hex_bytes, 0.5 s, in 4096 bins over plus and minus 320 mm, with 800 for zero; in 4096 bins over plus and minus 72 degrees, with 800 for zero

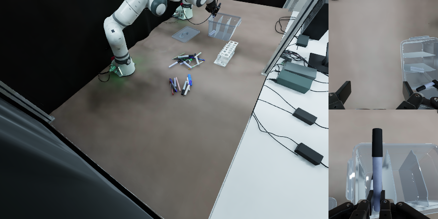R 415 660 1451, 45 83 32, 76 -17 -63, 15. L 670 384 1560, 3 100 6, -61 7 -79, 88. Camera 862, -5 83 55, 100 6 0

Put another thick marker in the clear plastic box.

7FE8017F88047FD802FFF800800800800800800000
